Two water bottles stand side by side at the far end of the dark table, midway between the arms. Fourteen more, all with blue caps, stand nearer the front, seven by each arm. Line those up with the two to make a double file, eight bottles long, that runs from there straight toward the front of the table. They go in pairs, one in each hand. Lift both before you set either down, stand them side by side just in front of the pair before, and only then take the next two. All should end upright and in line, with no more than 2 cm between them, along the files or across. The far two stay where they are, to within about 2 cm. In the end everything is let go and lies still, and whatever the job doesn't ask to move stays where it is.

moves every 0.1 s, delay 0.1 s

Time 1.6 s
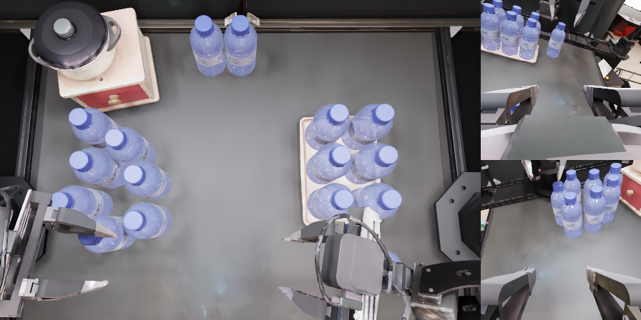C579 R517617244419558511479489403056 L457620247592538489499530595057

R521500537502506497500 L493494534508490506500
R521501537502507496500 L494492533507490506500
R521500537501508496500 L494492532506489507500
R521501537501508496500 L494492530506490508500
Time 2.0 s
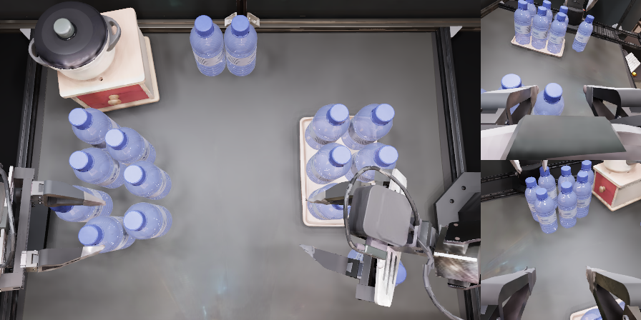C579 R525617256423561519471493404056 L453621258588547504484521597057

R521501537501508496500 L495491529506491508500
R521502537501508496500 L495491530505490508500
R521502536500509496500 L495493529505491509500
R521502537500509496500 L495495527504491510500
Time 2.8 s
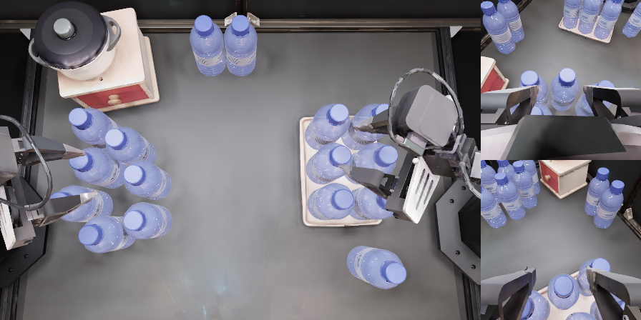C579 R541618282435567535452499412056 L447621276570566527461504592057

R510507526499506497500 L501500524501493506500
R504507522499505499500 L503502523501494503500
R501507519499504500500 L504501522501494500500
R500508516499503500500 L504501518501496500500
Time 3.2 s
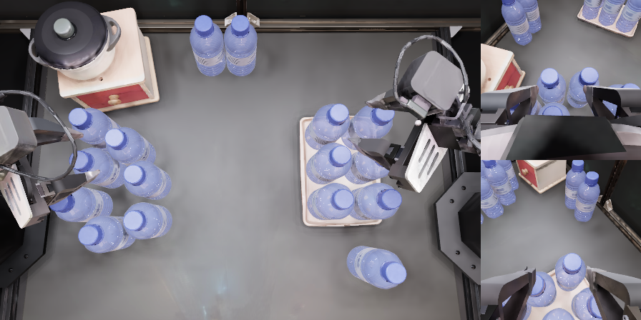C579 R544620290439569539447500415056 L446623283563571532454501589057

R500506510 L504499511
R498507507 L505501508
R496508506 L506503507
R496509506 L506504507
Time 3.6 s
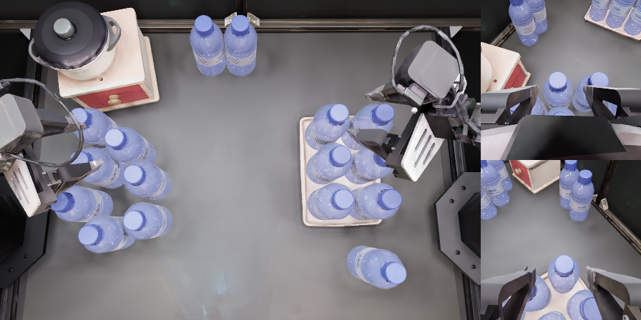C579 R544622292439569539446500416056 L448624286563570534453500588057

R496509507 L505505507
R496509506 L504507506
R496508507 L504507506
R497506505 L503504505
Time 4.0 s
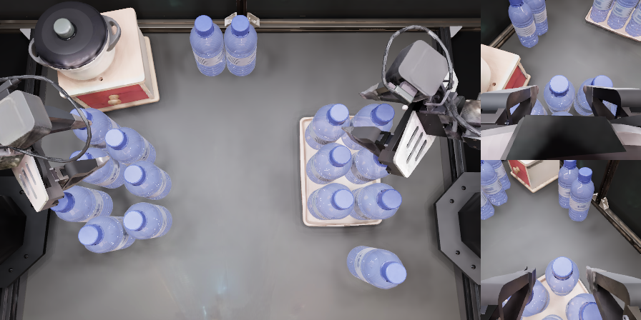C579 R543624294439569539446500416056 L449626287563570534452500588057

R498504504 L502503503
R498502502 L502501503
R498502502 L501501503
R498502502 L501501502
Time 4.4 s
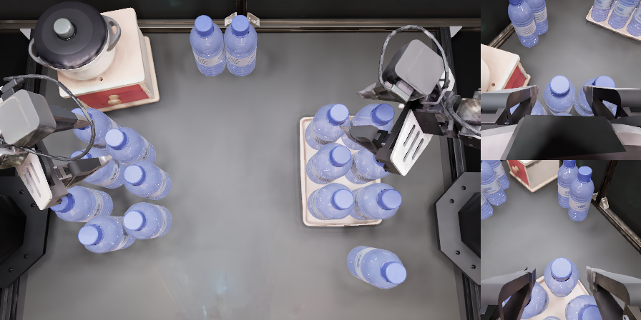C579 R543625294439569539446500416056 L449627288563570534452500588057

R498502502 L501500502
R499502502 L501500502
R499502502 L502500502
R498501502 L502500502
R499502502 L501500502
R499502502 L501500502
R499502502 L501500502
R499502502 L502499502
R499502502 L501500502
R499502502 L502499502
R498501502 L502499502
R499501502 L502499502
L502499502
L502499502
R498500502 L501499502
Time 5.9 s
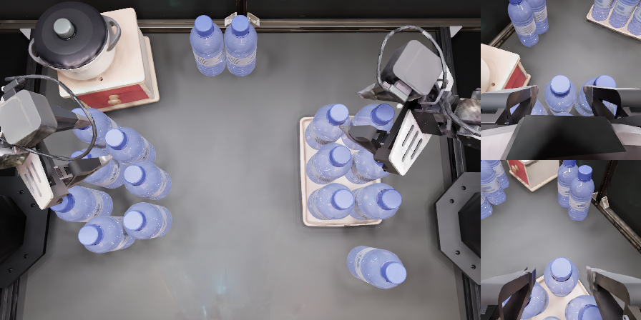C579 R543625294439569539446500416056 L449627288562571534453500588057

L501498502
L501498502
L501498501
L501498501
L501498501
L501498501
R499498500 L501498501
R497505502500499501500 L504505502
R495510503501498501500 L506510504500501500500
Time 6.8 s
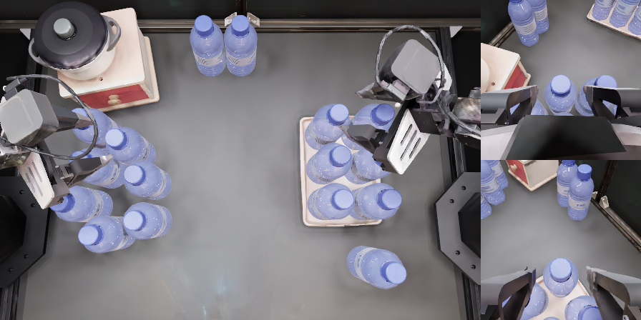C579 R542625295439569539446500416056 L450627288563570534452500588057

R495514503500498500500 L506513504
R496515502 L504514503500501500500
R498511500 L502510502
R499509500500498499500 L501509501
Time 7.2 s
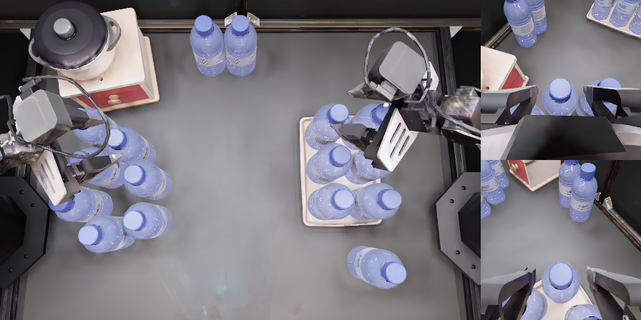C579 R540629296438569538447500415056 L452631289563570533454500589057

R499510500 L502509502500501500500
R499510501 L502509502
R499510501 L502509502
R498510501500499500500 L501509501499501501500
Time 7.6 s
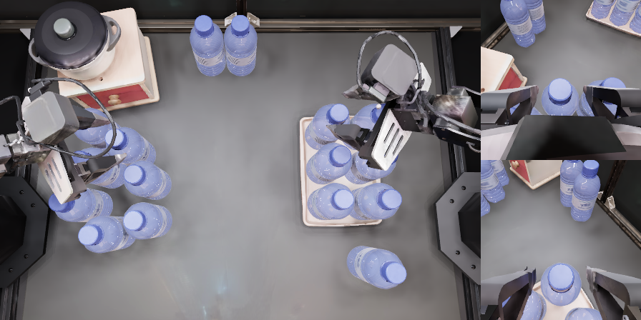C579 R539632297438569537448500414056 L453633290564570533454500589057

R500508500 L500507501
R501504499 L499504501
R502503498 L499503500
R502503499
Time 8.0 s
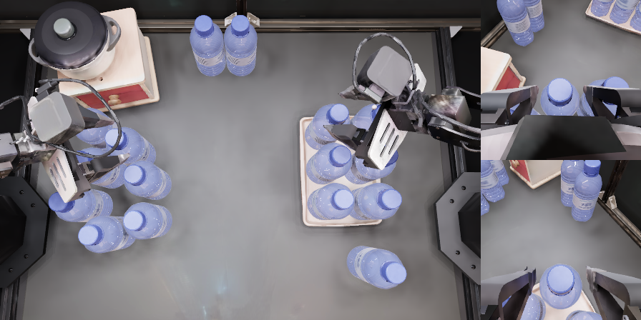C579 R539633297437569537449500414056 L453635290564570532455501589057

R502503499 L499502500
R502503499 L499502500
R502503498
R502503498
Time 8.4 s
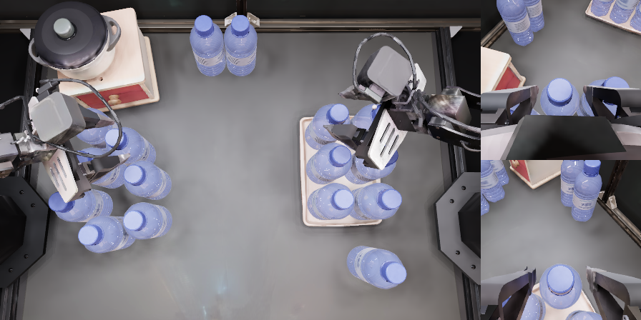C579 R539633297437569537449500414056 L453635290564570532455501589057

R501502499
R501502499
R501502499
R502502498
R502502498
R501502499
R501502498
R501502499
R501502498
R501502498
R501501498
R501502498
R502502498
R501502498
R501502498
R501502498
R502502498
R501502498499500499460 L500499500500500500460
R501502498499500499460 L500499500501500500460
R501501499500499499460 L500499500500500500460
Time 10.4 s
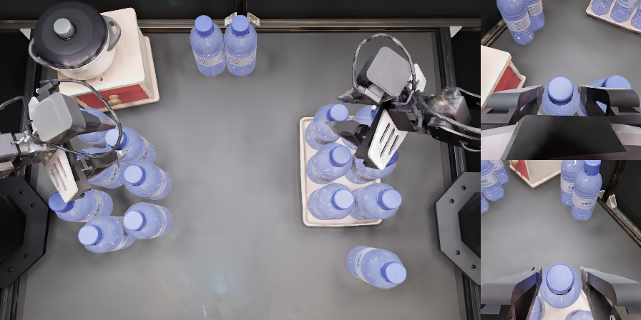C579 R539634297438569537449500414028 L453635290563570532455500589029

R500500499500499500473 L500499500500500500472
R500500499500500500473 L500499499500500500472
R501501499499500500473 L500499500501500500472
R498489500 L502489501
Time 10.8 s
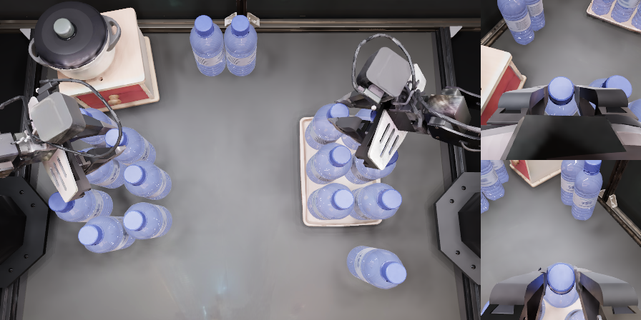C579 R539634297438569537449500414028 L453635290563570532454500589028

R496478501 L505477502
R493465504500501500490 L510465505500500499490
R489454506502502502490 L514456508501498497490
R479459512502501503490 L521463518501497497490
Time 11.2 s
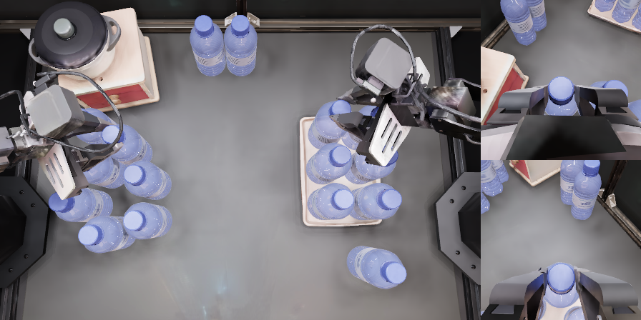C579 R539627298441572537448500415028 L454629291561572532454500589028

R471468515502500503490 L528473526501496497490
R477481510 L522481521501496497490
R475487513 L524485522502497497490
R469490517501501502490 L529486525502497497490
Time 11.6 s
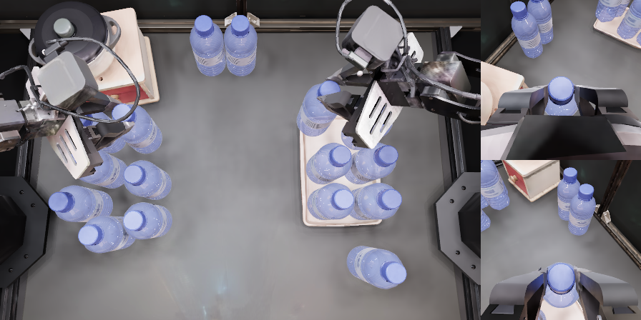C579 R531622302440571537447500415028 L460625298559573534450500587028

R462489521502501502490 L533487531502496496490
R460488522502501503490 L534486532502496496490
R460487523502501503490 L535486532502496496490
R460487523502501503490 L535485532502496496490
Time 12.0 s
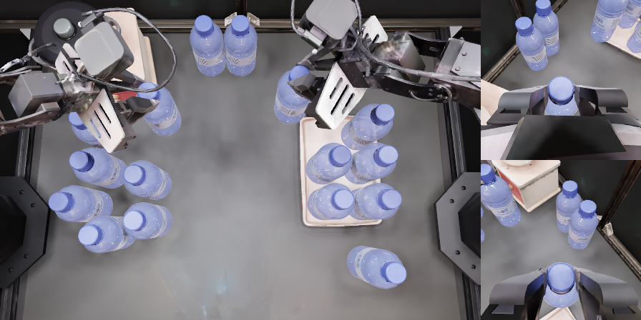C579 R519623310441572538446500416028 L471626308557573537446500584028

R473487515502501503490 L525485522502497496490
R474488515502501503490 L525485523502497496490
R469489518501501503490 L529486526502497496490
R472489515501500503490 L526486523503498496490
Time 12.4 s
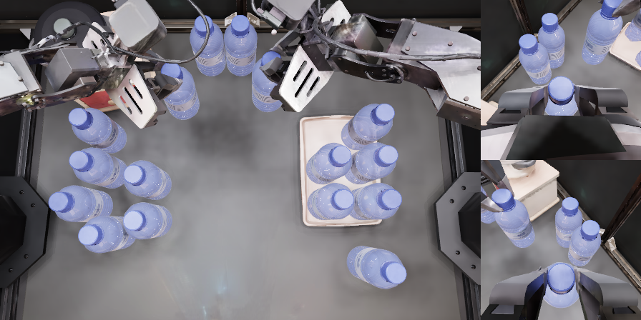C579 R509624316442572539445501417028 L479627316556573539443500582028

R479499513502500503490 L521495519503499496490
R484506510502500503490 L519502515502499496490
R487503508502500504490 L515500512502499496490
R491501506502499504490 L511499508503501496490
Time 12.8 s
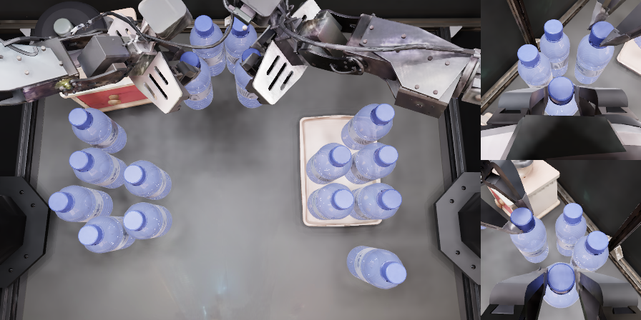C579 R504630319443572538445500417028 L484632320555574539442500581028

R494500504502498504490 L509498505503502496490
R496502502502498503490 L506499503502502496490
R498503501502499503490 L503501501501502497490
R498499500502499502490 L503499501501501497490
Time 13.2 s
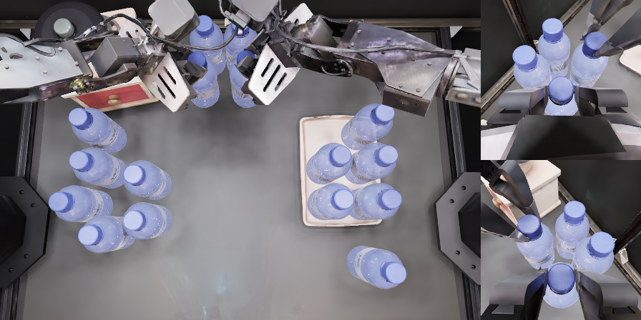C579 R503634320441571538446500416028 L485635322557572539444500583028

R498498500 L502499500
R500500500501498501490 L501502499501501499490
R500503500 L500504499
R501506499 L500507499500501500490
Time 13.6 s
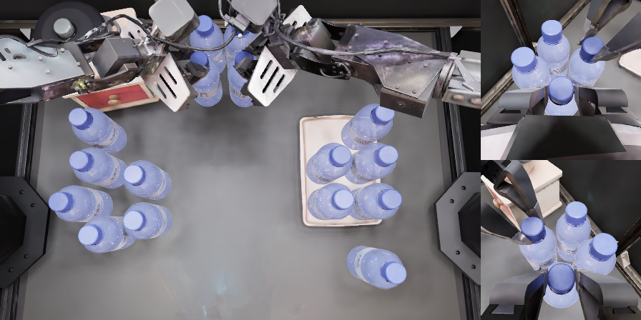C579 R502634321439569538448501415028 L486635322559570540444500583028

R502507499 L499508499
R503508499 L498508498
R503508498 L497508497
R503507498 L497508497
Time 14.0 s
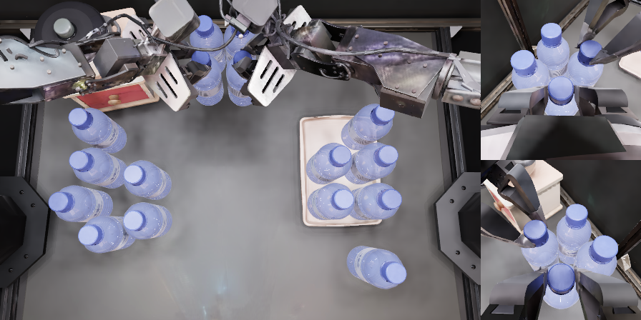C579 R501634321438568539448500415028 L487635323560569540445500583028

R503506498 L498507497
R504507498 L497507497
R504507498 L497507497
R504507498 L497507497
R503506498 L497507497
R503502498499499499529 L497503497499501502529
R504499498499499499529 L497499497499501502529
R506490496499500499523 L495490496499500501523
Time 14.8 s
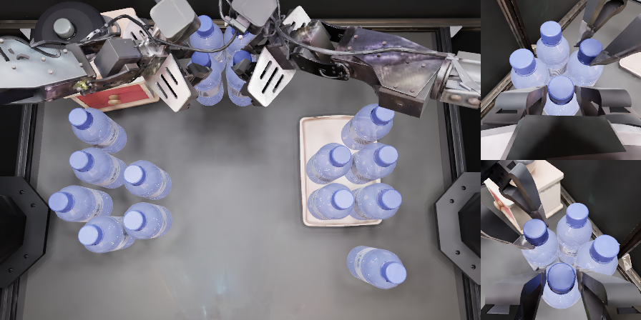C579 R502636321438569538448500415051 L486638322559571539445500584051

R507478496500501500505 L496476496500499499505
R511463492 L492462492
R513451489 L490450488502499497500
R519454482 L488452481502500497500
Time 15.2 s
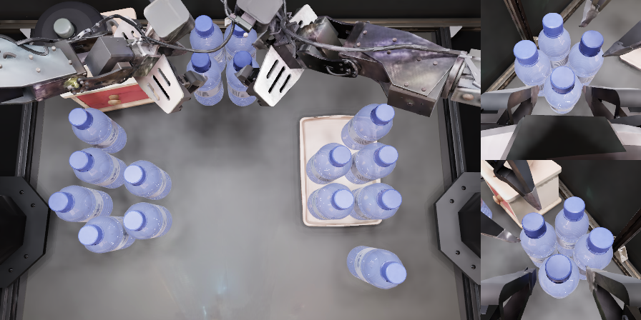C579 R506630319440571537447500415055 L482632321557573539444500583055

R523461476 L486459473502502497500
R517475479 L492473478502502497500
R518484475 L488485475501503498500
R524491471 L484491470500503499500
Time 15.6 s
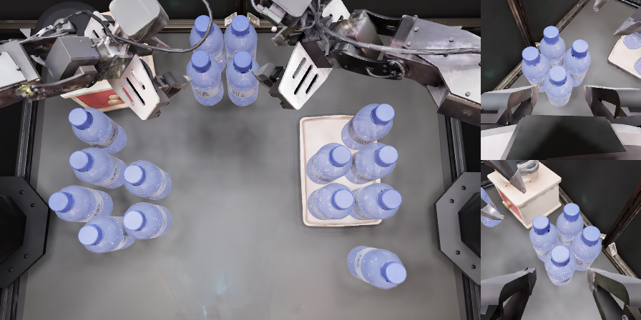C579 R513622314440570538446500416055 L478623314558571539445500583055

R527490467 L482491465500504499500
R528491466501497501500 L481492463501505499500
R528493466501496501500 L480494462501505499500
R529493467501497501500 L479494461501505499500
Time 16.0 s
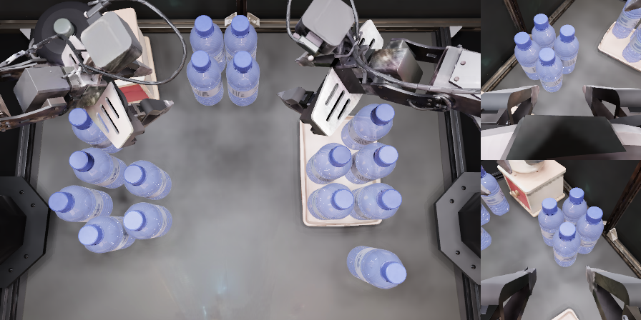C579 R522620303439569538448500415055 L470621303560571537448500586055

R529495466500497500500 L479496460500506499500
R530496466500497500500 L478496461500507499500
R531497466501496500500 L478497462500507499500
R530498467501496500500 L478499463500507500500
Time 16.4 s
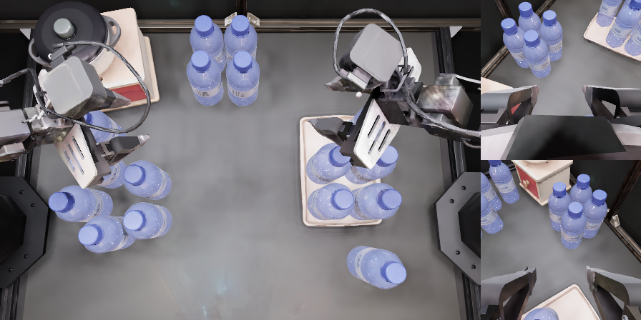C579 R533618292437569536450500414055 L463620290563570532454500589055

R529500468500495499500 L480499464500508500500
R526501472500495499500 L483500469500507500500
R518502480500497499500 L489500478500505500500
R513505484500496499500 L493505482500506500500
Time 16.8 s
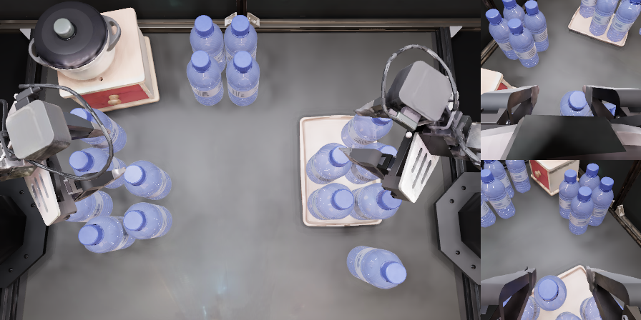C579 R541618283436569534453500412055 L457620280566570527461501592055

R510510484500494499500 L495509484500507501500
R509510485500494499500 L497509484500507500500
R506509488500495499500 L498507487500506500500
R501508492500496500500 L502506491500504500500
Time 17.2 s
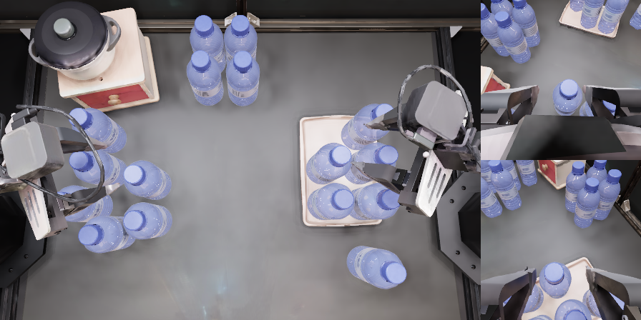C579 R545620279434569531458500409055 L455622275567570523467501595055

R498509495500497500500 L503507495500503500500
R497510497 L504508496
R496510498500497499500 L505509497500503500500
R497512498500497499500 L505510497501503501500
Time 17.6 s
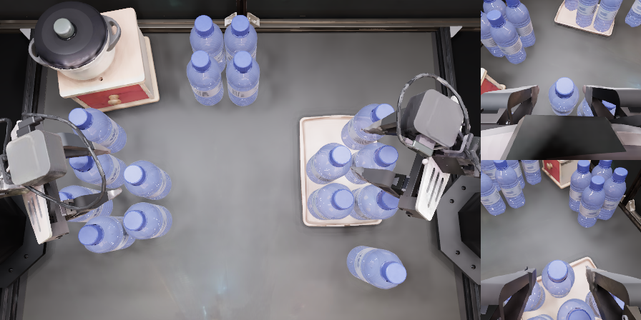C579 R543622278433568529460500408056 L456624275569570521470501595055

R497511498 L505509497
R499507499 L503506498
R500505500 L501504498
R500504500 L501502497
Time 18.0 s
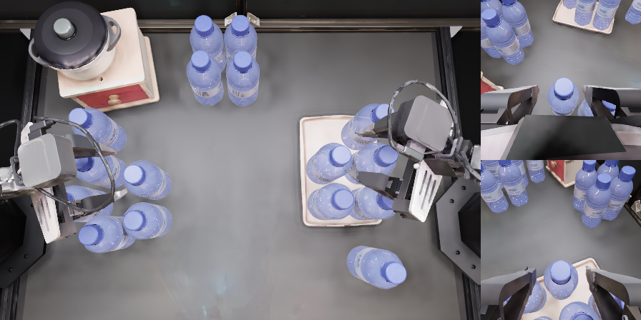C579 R543624278432568528462500408056 L457626275568570521470500596055

R501504500 L501502497
R501503500 L501502497
R501503500 L501502497
R501503500 L501502497
R501503500 L500502497
R501503500 L500502497
R501503500 L500502497
R501502500 L501501497
L501501497
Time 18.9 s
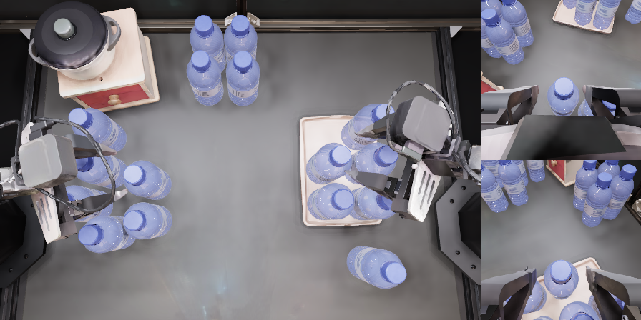C579 R543625278433568528462500408056 L457626275568570521471500596055

L501501498
hold
L501501498
hold
hold
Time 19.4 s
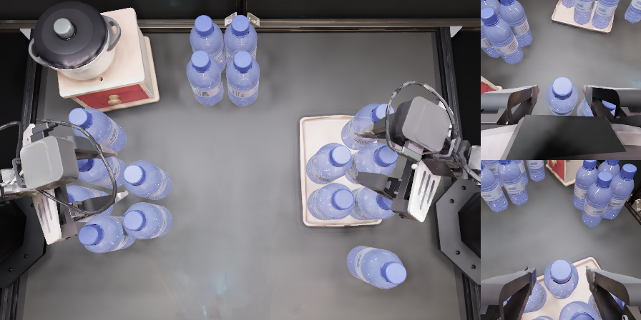C579 R543625278433569528462500408056 L457627274568570521471500596055

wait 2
R497507501500499500500 L503507501500501500500
R494512502500498500500 L505512501500502500500
R493514502 L506515502
R494512502 L505513504
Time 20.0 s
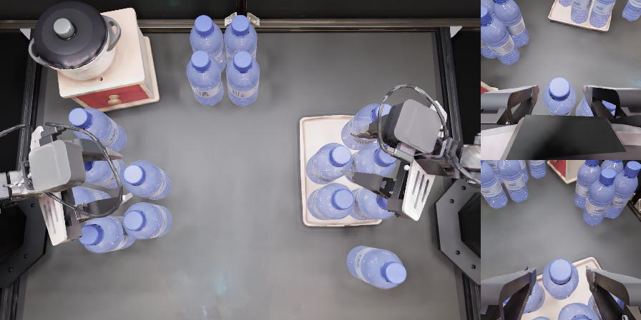C579 R541628279433569527464501407056 L459630274569570519473500596055

R496507501 L503509504500500500500
R496505501500499500500 L501507504
R496505501 L501507504
R496506501 L502508504500500500500
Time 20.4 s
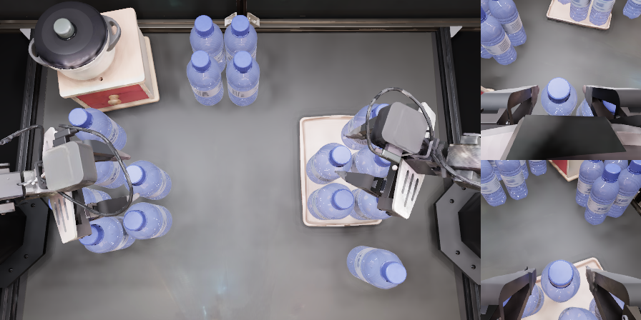C579 R540631279433570526465501406056 L460632274569570518474500597055

R496507501499499501500 L502509503
R496506501 L502508503500501500500
R497503501 L500505503
L499502504
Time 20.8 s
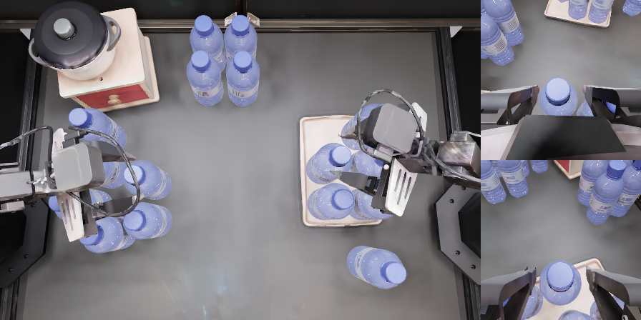C579 R539634280433570525466500406056 L461635274569570517476500597055

L498501504
L498501503
L499501503
L499501503
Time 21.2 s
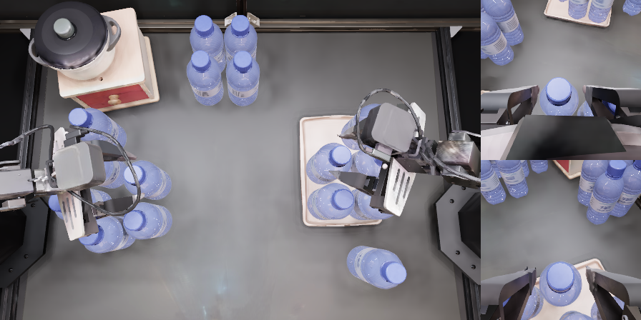C579 R539634280432569525465500406056 L461635274569570517476500597055

L499501503
L498500503
L498500503
L498500503
L498500503
L498500503
L499500502
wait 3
R500500500500500500460 L500500500500499500460
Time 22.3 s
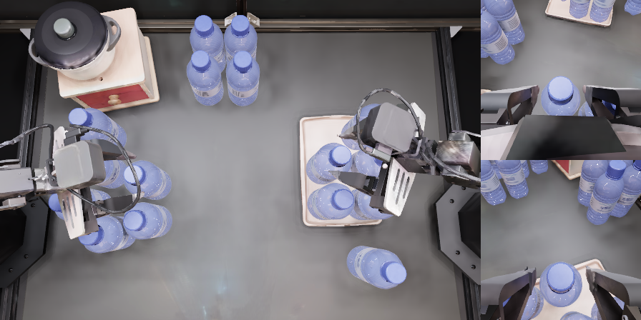C579 R539634280432569525465500406056 L461635275569570517475500597055

R500500500500500500460 L500500500500499500460
R500500500500500500460 L500499500500500500460
R500500500500500500473 L500499499500501500472
R500500500500500500473 L500500499500501500472
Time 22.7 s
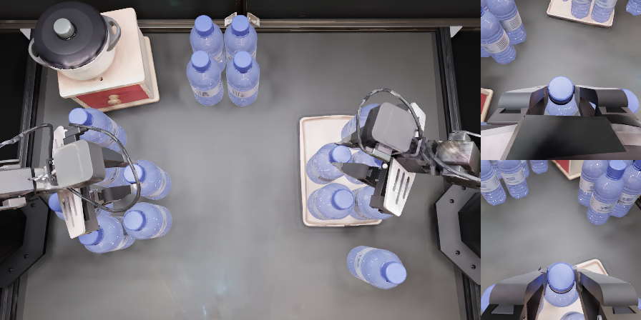C579 R539634280432569525465500406028 L461635275569570518475500597028

R500500500500500500473 L500500499499500500472
R498489501 L503489501
R496477502 L505479502500499500490
R492465505501501501490 L508467505500498499490
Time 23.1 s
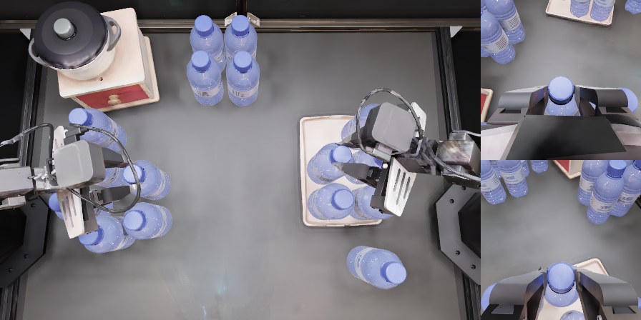C579 R540633279434571524465500406028 L460635275567572517475500597028

R487453508501502503490 L512457507500497497490
R477459514501503503490 L517461516500495496490
R470469519501504503490 L521469524501493496490
R464481523501504503490 L525479529501492497490
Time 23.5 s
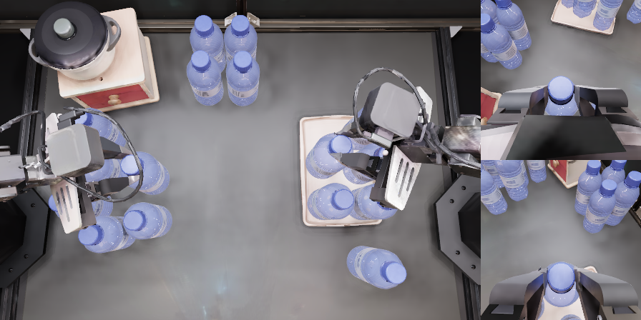C579 R534623283435571526463500407028 L464626279566572521470500595028

R462486525501504503490 L527484531501492497490
R461489526501504503490 L528487531501492497490
R472488519501503503490 L521486522501495496490
R471487519501503503490 L522486522501496496490
